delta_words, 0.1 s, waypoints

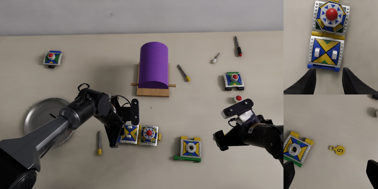R 254 700 205, -13 93 35, 93 0 36, 99. L -86 766 238, 23 97 -1, 2 -2 -100, 35. Camera 872, -2 90 43, 100 3 0

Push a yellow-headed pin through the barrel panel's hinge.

R right 0 tipnear 1 cw 1 open 1 L left 10 down 9 near 14 tipnear 2 ccw 12 tipleft 3 close 1
